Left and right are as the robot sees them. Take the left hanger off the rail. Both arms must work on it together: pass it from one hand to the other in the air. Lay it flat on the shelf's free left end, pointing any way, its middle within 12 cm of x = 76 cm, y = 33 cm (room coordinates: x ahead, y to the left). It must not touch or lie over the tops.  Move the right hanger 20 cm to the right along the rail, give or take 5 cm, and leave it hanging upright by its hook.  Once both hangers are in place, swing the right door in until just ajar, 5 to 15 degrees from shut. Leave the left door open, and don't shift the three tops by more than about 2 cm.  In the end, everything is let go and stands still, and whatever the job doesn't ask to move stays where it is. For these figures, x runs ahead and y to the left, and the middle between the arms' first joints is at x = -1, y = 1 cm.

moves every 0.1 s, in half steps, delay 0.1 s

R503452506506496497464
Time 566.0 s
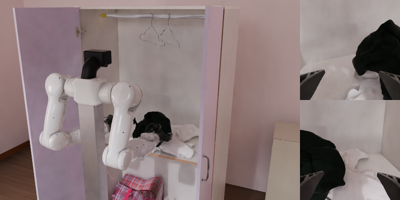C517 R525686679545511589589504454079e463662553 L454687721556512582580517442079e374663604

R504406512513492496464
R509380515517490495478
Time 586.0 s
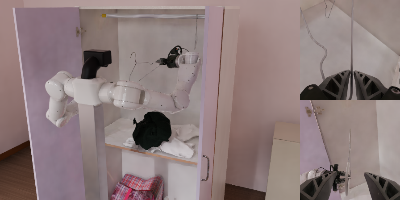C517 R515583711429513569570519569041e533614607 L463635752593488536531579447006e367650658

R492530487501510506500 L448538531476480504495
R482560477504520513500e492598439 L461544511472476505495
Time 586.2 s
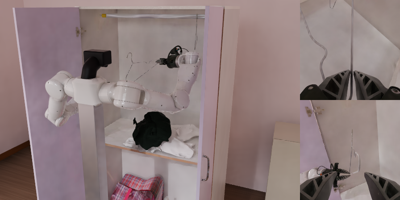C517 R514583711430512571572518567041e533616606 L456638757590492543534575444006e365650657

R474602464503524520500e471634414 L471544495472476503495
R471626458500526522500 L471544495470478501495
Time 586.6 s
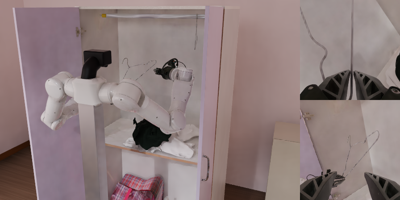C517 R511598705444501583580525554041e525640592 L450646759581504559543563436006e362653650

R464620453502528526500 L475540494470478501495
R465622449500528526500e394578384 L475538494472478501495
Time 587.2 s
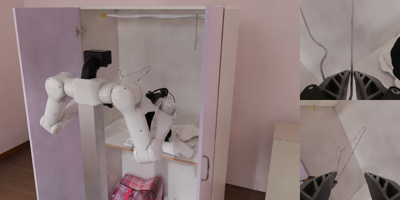C517 R504628690473486595586542530034e495662561 L441661758563528572559542432006e363656644

R500598415492524513472 L489576498468480503495
R503594410492522513492 L492582499468480503495
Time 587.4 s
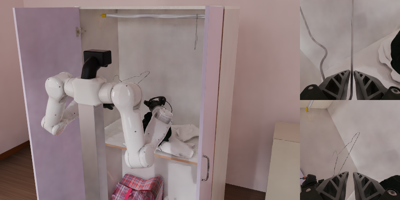C517 R503637683483486597586546522004e486661550 L439668758557537573564536432006e365657643

R509584405489520510500 L498594498466482504495
R512580403487518506500 L498600500466484504495
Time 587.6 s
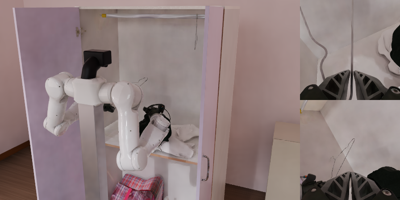C517 R504645674491487599586550515000e478658540 L438677758551547572568529433006e368658643

R518572400487516504500 L500608502466484502495
R522572399487516504500 L502612502466484504495
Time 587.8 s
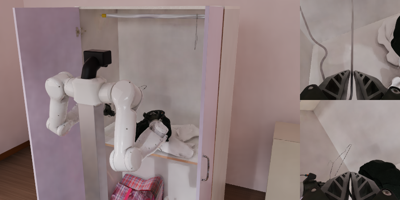C517 R506652665497491600586551507000e472654532 L438688758546556569572522434006e372659644

R521568397487516504500 L506614499464484504495
R522568399487516504500 L506612501464484504495
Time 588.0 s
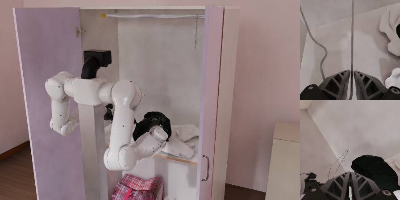C517 R509658655503494600585552501000e467648525 L437700757541566564575515436006e377659646

R522568399487516504500 L506604501466484504495
R522566399488516504500 L506598501468486503495
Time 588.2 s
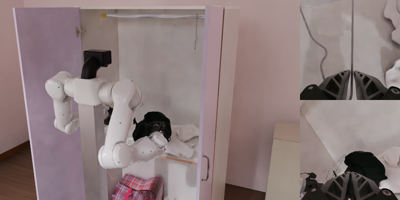C517 R511664645508498600585552494000e462643520 L437712757536574557579509439006e382658649

R521566397488516504500 L509582503474490502495
R523568395487518504500 L507568503480492503495
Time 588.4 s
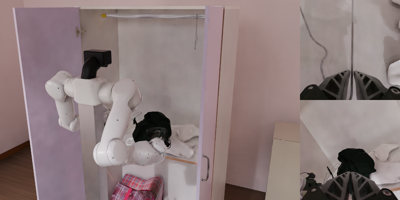C517 R514670636514501599584553488000e458638517 L437722757532580550582504442006e387656653

R523566397487518504500 L507554503485494505495
R523564397487516504500 L505550503487498506495
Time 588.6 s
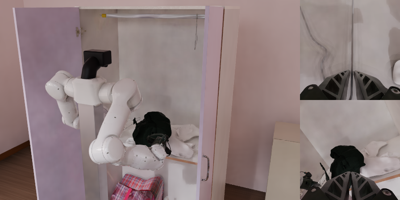C517 R517677623521506598582553479000e454633515 L437730757529585544583501445006e392653658

R523564397488516504500 L505532505490500504495
R523562397488516504500 L503520504492500503495
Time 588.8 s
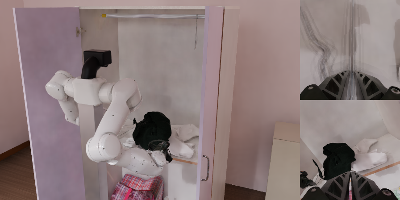C517 R520683613526509596580553473000e452630514 L437735757527587541583500445006e395650662

R524564399488516504500 L503508504
R524560399488516504500
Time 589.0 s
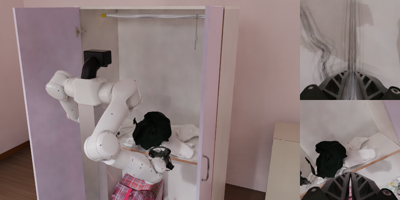C517 R522689603531513594578553467000e451629513 L438736757526588540583500445006e396648664

R524560399488516504500 L500498502500500500520
R524560399488516502500 L500502500500500500520
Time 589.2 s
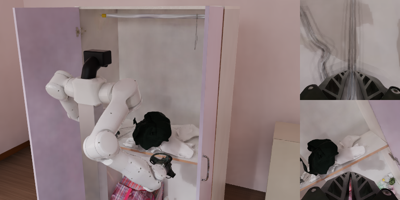C517 R524694596535516592576552462000e451628513 L438736757526588540583500445008e396648664

R526556400487514504500 L500502500500500500514
R528552398487512504500
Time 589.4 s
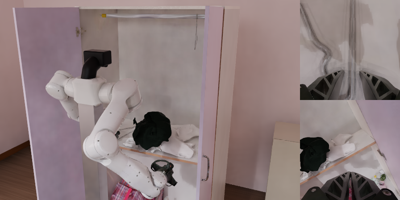C517 R527699586540520590573551456000e451628513 L438736757527588540583500445023e396648664

R532546397485508505500 L489472486
R536544397483506507500 L481442471
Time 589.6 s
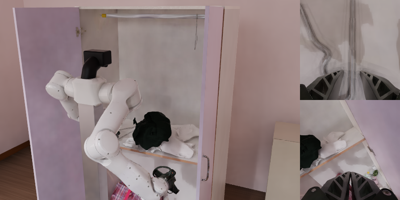C517 R529704575543525587571550451000e452628512 L438734757526588540583500445024e396649663

R540536398481502509500 L470430464513498494540
R542534398482500511500 L465434459522496488540
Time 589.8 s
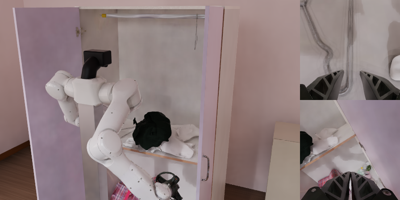C517 R533709565543531584568549446000e456627511 L437726755528587542583500445031e391653657

R545530395480496511500 L464450451526494486540
R547528395477496510500 L470458454528494483522
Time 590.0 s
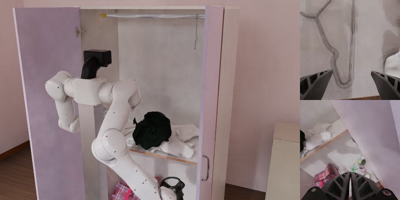C517 R538713552541541582566549443000e462626509 L433717752532579553585501447069e384660645

R563518413479494510500 L476462451527496481509
R572514431481490509500 L478462453527496481500
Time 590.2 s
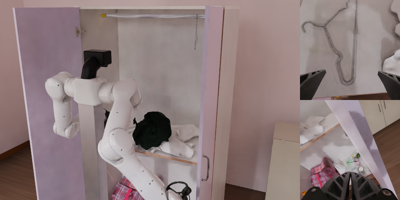C517 R542715544539547580565547441000e468626508 L431713749535572560586501449076e381662638

R583504460485488507500 L479468457524494484500
R583500476489488506500 L483474460522494486500
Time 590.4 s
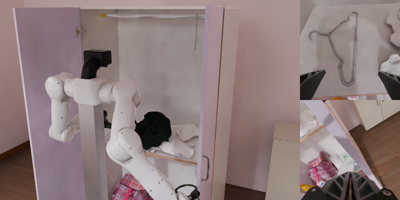C517 R548716538534553578566546440000e476626507 L429707746538562568587501450077e378664629

R563498490492492503500 L489484471515498491500
R544500497494494501500 L492494479507498495500
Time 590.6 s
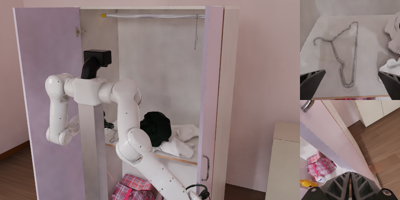C517 R558716535530557577567545441000e485626508 L428704742540554574588501452077e377665621

R518500499 L494496491
R506500501 L499500494
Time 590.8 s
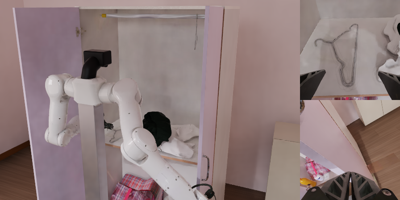C517 R560716535529558577568544441000e488626509 L427704741540553575588501452077e376665619

hold
hold
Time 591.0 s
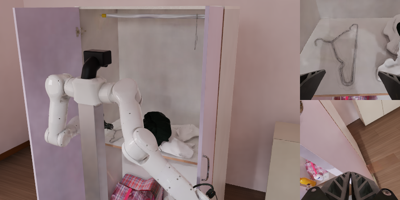C517 R560716535529558577568544441000e489627509 L427704741540553575588501452077e376665619

hold
R512500524504498501500
R524500549508494501500
R533498562510492498500
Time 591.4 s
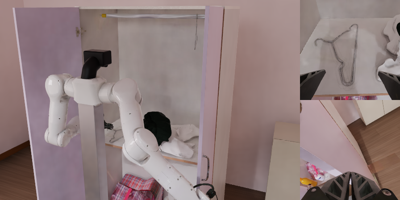C517 R562716539527556578568546443000e490628510 L427704741540553575588500452077e376665619

R532498558510494498500
R523500553508494501500
